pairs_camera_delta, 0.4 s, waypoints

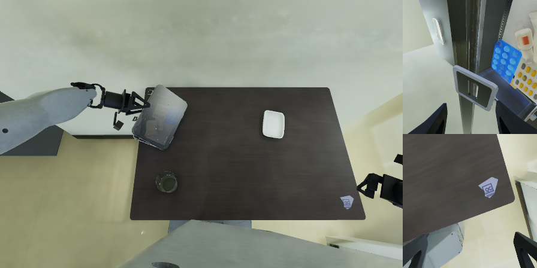R 526 179 599, 3 29 96, 92 35 -14, 89. L -219 -105 776, 86 14 49, -51 14 85, 50. Base. Head 8 69. Camera 826, 0 -37 -93

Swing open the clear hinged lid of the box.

R: position x=+0 y=+0 z=+0 rotation rx=+0.0 ry=+0.1 rz=+0.0 | L: position x=+3 y=+1 z=+0 rotation rx=+0.3 ry=+0.1 rz=+0.1 grip=-13
